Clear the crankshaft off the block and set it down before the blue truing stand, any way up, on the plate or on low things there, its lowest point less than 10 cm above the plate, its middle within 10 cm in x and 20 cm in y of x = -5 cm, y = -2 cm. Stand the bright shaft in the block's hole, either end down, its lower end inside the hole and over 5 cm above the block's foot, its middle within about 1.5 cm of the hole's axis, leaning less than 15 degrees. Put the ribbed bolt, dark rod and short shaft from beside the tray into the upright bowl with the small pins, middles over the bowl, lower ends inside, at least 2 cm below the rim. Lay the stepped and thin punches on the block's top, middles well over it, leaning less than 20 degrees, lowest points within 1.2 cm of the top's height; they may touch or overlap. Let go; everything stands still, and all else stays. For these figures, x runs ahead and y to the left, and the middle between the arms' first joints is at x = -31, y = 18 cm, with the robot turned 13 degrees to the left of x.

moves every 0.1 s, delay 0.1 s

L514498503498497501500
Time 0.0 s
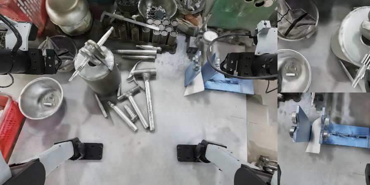C573 R576607307499589546600502498098 L423605312503588548600499496098

L527495505496493502500
L543490510497486504500
L548482515501479506500
L550478516508472507494
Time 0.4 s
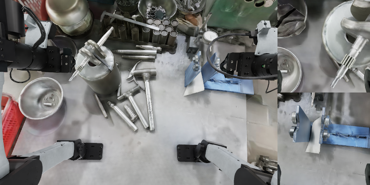C573 R576607307499589546600502498098 L440606313500592540600502495098

L547477518515467507494
L542476517521465505495
L536475518525465502500
L527476516526469500500
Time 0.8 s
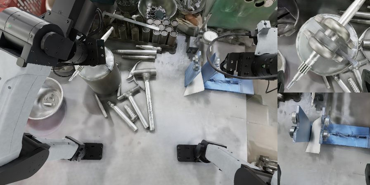C573 R576607307499589546600502498098 L461602317482585550597509521091

L521477514525473498500
L511480511521479498500
L506482510518484497500
L501490508512489499500
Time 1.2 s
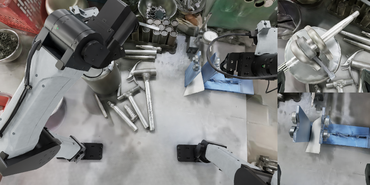C573 R576607307499589546600502498098 L467600319473577558593505537091

L501496508508493499500
L501498507506496500500
L500499505504497501500
L500499503502498502500
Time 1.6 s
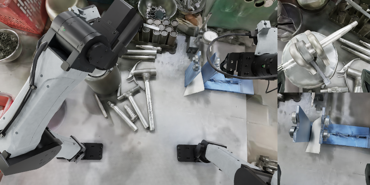C573 R576607307499589546600502498098 L467599321471574560591501541091

L500498503502498501500
L500498503
L500496502
L499496502
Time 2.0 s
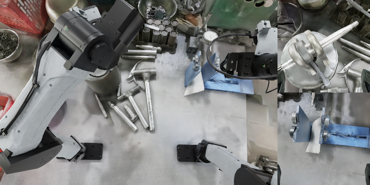C573 R576607307499589546600502498098 L467600321471574560591502542091

L499496502
L499496502
L499496502
L499496502
L500496502
L500496502
L500496501
L500496501
L500496501
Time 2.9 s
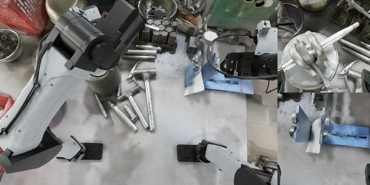C573 R576607307499589546600502498098 L467599321470574560590502543091

L500496501
L500496501
L500496501
L500496501
L501496501
L501497501
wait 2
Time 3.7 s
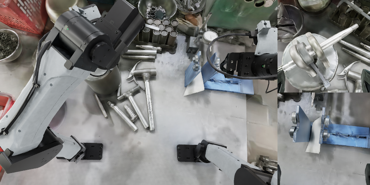C573 R576607307499589546600502498098 L467599321470573561590502543091

hold
L491509504499494499495
L481518509497487499495
L473529512495480499494
L467538514493476499500
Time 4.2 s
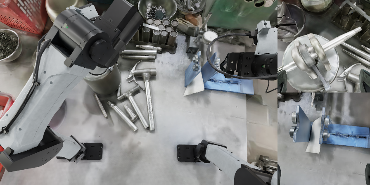C573 R576607307499589546600502498098 L463601324465574558586501551084

L470538511494476500495
L472534508496476500500
L480527505498481500500
L484521504499485500500
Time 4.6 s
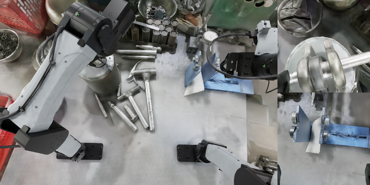C573 R576607307499589546600502498098 L455611328453576545572503570080

L493514502501492499500
L500509502501496499500
L501507501
L500505500
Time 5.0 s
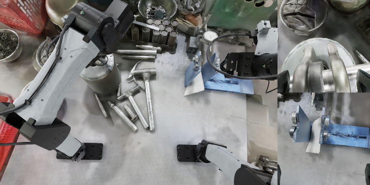C573 R576607307499589546600502498098 L455613328451576543567501574080

L499505501
L499505501
L499505501
L499505500
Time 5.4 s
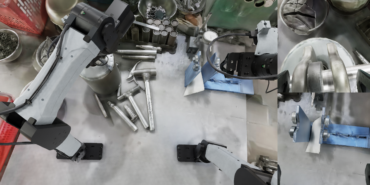C573 R576607307499589546600502498098 L455613328451576543567501575080

L498504500
L498504500
L498504500
L499504500
L498504500
L498504500
L499504500
L499504500
L499504500
L499504500
L499504500
L498504500
L499504500
L499503500
L499503500
L499503500
L499503500
L499503500
L499503500
L499503500
hold
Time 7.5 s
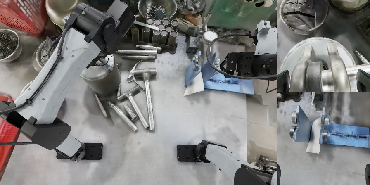C573 R576607307499589546600502498098 L455614328451576542567501575080

hold
hold
hold
L500500499500501500460
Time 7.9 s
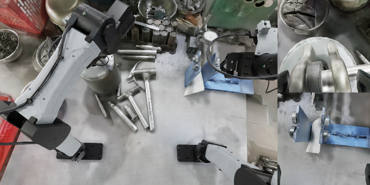C573 R576607307499589546600502498098 L455614328451576542567502575080

L500500500500501500460
L500499499500500500460
L501499499500501500460
L500499499500501500460
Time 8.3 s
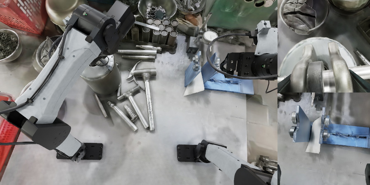C573 R576607307499589546600502498098 L454614329451576542567502575056

L500499499500500500460
L493483501506499502490
L487467503513498505490
L485442499518505506490
L484418495522511507490
L485403490523518507490
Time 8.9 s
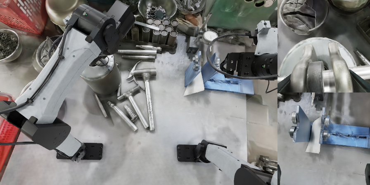C573 R576607307499589546600502498098 L455614329451576543569504572054

L487389484525523506460
L494380479528528503460
L497376476530530502460
L511390471528531500490
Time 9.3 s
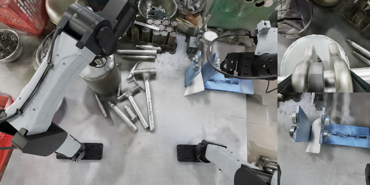C573 R576607307499589546600502498098 L463605327467577554588505547054

L523408468524532498490
L536429466521534495490
L543442467519535491490
L538457465519534490490
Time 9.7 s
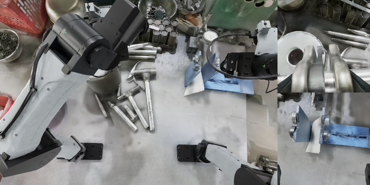C573 R576607307499589546600502498098 L482600319494577563600502507054

L530469462517532491490
L523476462517531491490
L524475466517531489490
L528471468519531486490
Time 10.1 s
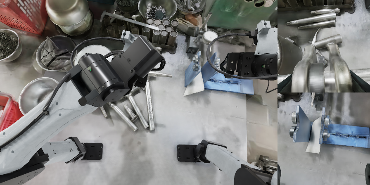C573 R576607307499589546600502498098 L498615306518581557595501469054

L533468468519532484490
L538466467519533483490
L542465467518534481490
L546464467518535479490
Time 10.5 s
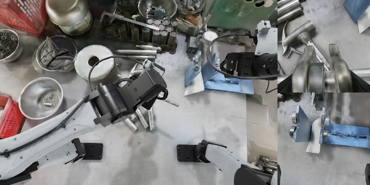C573 R576607307499589546600502498098 L512634293539580545576500435054

L549463467518535478490
L549458471517533477490
L550456476516531476490
L550456491515521476490
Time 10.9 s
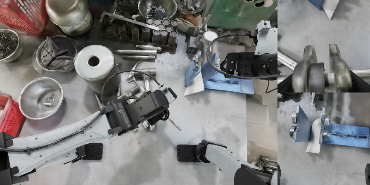C573 R576607307499589546600502498098 L521645283554577533553499415054

L550460503513513478490
L548459511510507480490
L547454515509504481490
L549441517510503479490
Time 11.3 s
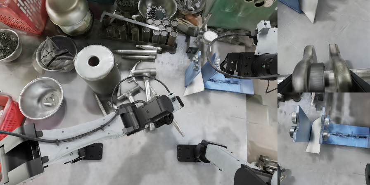C573 R576607307499589546600502498098 L530655283559575530545500411053

L551437519509503479490
L552437519508503480490
L551437519507503481490
L545441516506503483490
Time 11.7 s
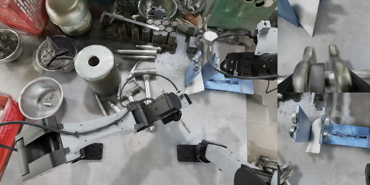C573 R576607307499589546600502498098 L539656287561573532545502411053

L540444513505503484490
L530457508503503488490
L527461507503502488490
L518481503501502493490
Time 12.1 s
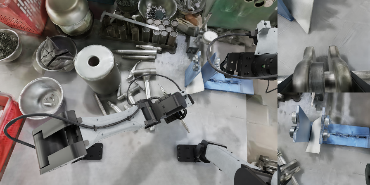C573 R576607307499589546600502498098 L540663287556577529544502410053

L510502499498502499490
L510501500498502499490
L510500500498502499490
L509500499498502499490
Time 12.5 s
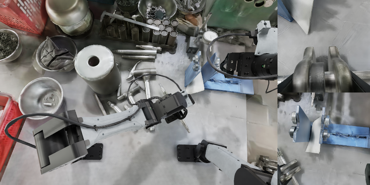C573 R576607307499589546600502498098 L540663287556577529544502410052

L509500500498502499490
L509500500498502499490
L508500500498502499490
L508500499498502499490
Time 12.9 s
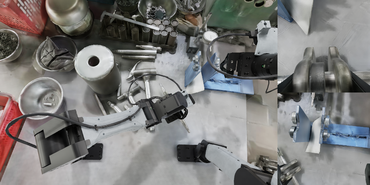C573 R576607307499589546600502498098 L540663287556577529544502410052

L508500499499502498490
L508500499498502499523
L508500499498502499523
L508500499499502498519
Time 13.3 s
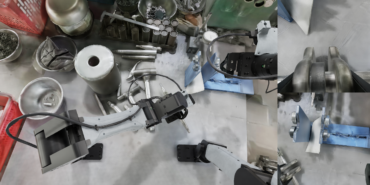C573 R576607307499589546600502498098 L540665287555578528544502410074

L509492500499502497500
L508492499499502497500
L507493499499502497500
L500482496499502497500
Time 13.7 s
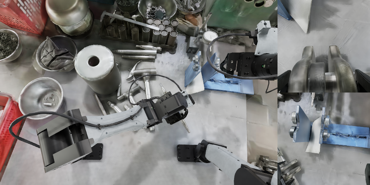C573 R576607307499589546600502498098 L540665288556578529544502410074

L493471492499502497500
L480457485499502497500
L472445480500502495500
L470453478503509504495
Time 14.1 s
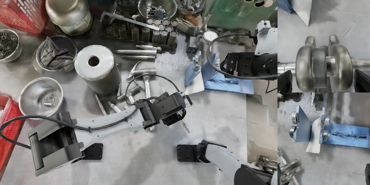C573 R576607307499589546600502498098 L531656284552581527544502410073

L470467479506516515495
L473484478508522522492
L479482480510527520495
L480482481510529519493
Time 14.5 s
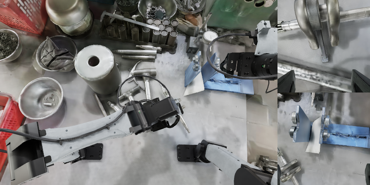C573 R576607307499589546600502498098 L518657276532592522526513404065

L479483481509530519495
L480483482508531518493
L480484482506532518495
L481485483505533518493
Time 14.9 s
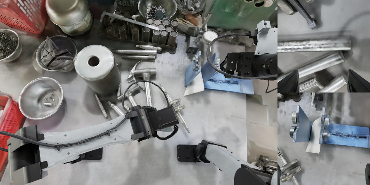C573 R576607307499589546600502498098 L506658269509598519492520402056

L482486483503533517495
L485489485502533517493
L486492486500533518495
L491500491499531519493
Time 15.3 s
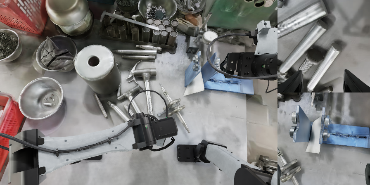C573 R576607307499589546600502498098 L495658263488597521453513413046

L494508496498530520495
L499509500498523515500
L503506502497518511500
L503504500498511505500
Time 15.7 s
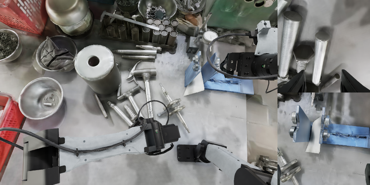C573 R576607307499589546600502498098 L492663263475594524435501424042

L501505499498507502500
L502502497498504500500
L500501496498503500500
L501500496498502500500
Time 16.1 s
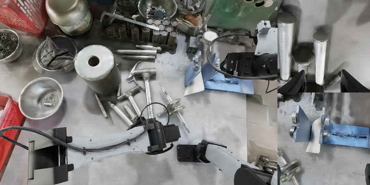C573 R576607307499589546600502498098 L492664264473593525431499427042

L501500496498502500500
L501500496
L501500496497501500500
L501500496
L501500495
L502500495
L502500496
L502500496
L502500496
L502500496
L502500496
L502500496
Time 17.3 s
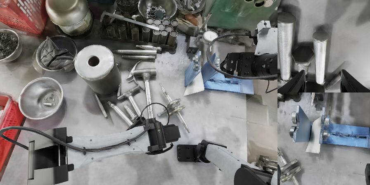C573 R576607307499589546600502498098 L492664264473593525431499428042

L502500496
L502500497
L502500498
L502499498
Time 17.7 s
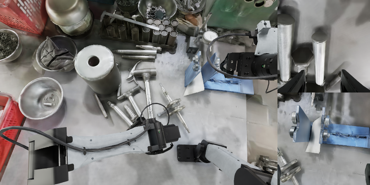C573 R576607307499589546600502498098 L492664263473593524430498428042

L502499499
L502499499
L502499499
L502499499
L502499499
L502499499
L503508500500503499500
L504517501500507500500
L498522502500505502500
L491523503500503504500
